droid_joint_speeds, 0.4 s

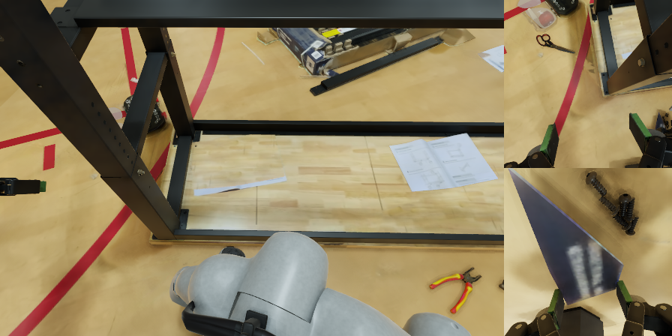R joints 68 47 -1 -124 85 153 9, 140 145 43, -38 26 -88, -42 -90 -9, 67. L joints 10 -52 24 -152 5 128 29, 351 500 588, 48 -2 -88, -2 -100 1, 88. Camera 76 -5 1118, 53 2 -85, 2 -100 -1

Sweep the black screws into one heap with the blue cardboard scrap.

[0.31, 0.03, -0.36, 0.37, -1.27, -0.45, 0.39, 0.38, 0.00, 0.00, 0.00, 0.00, 0.00, 0.00, 0.00, 0.00]
